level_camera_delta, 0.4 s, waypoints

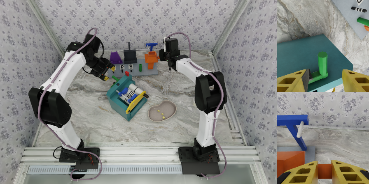R 158 690 687, -8 56 82, 100 0 9, 14. L -158 646 491, 38 90 20, 57 -40 71, 40. Camera 855, -1 86 50, 100 1 0

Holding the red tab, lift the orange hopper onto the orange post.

R501507501498500500486 L501499496498501500499
